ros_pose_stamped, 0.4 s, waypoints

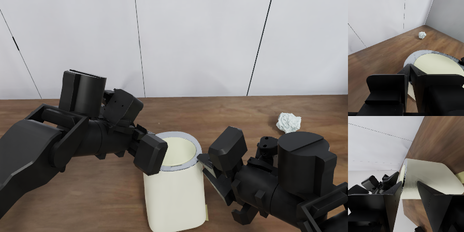R 254 -123 202, 75 55 -36, -22 -31 -92, 33. L 345 -27 201, 45 -67 -58, -78 -62 11, 1. Camera -14 -19 599, 71 -12 -69, -16 -99 0
right_pose: {position: {x: 0.2543, y: -0.1226, z: 0.2023}, orientation: {x: -0.758, y: 0.327, z: -0.287, w: 0.486}}
right_gripper: {position: 0.0329}
left_pose: {position: {x: 0.3452, y: -0.0267, z: 0.2005}, orientation: {x: 0.812, y: -0.364, z: 0.387, w: 0.241}}
left_gripper: {position: 0.0006}

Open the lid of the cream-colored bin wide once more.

right_pose: {position: {x: 0.2542, y: -0.1225, z: 0.2005}, orientation: {x: -0.765, y: 0.330, z: -0.277, w: 0.479}}
right_gripper: {position: 0.0323}
left_pose: {position: {x: 0.3369, y: -0.0326, z: 0.2000}, orientation: {x: 0.811, y: -0.366, z: 0.387, w: 0.241}}
left_gripper: {position: 0.0000}
